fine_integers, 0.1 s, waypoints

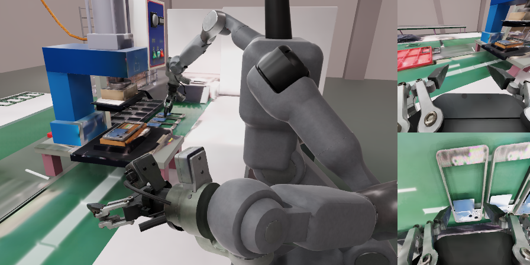R 555 -598 14, 24 1 -97, -1 100 1, 76. L 300 464 203, 90 -35 -27, -37 -93 -2, 88. Camera 34 862 511, 21 -91 -37, -97 -23 1
55493,-59782,1396,-136,29009,127,7622,29965,46387,20311,22971,-4556,17521,8820

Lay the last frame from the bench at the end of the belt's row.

55689,-59918,1164,-145,29022,100,8756,29964,46387,20310,22971,-4556,17521,8820
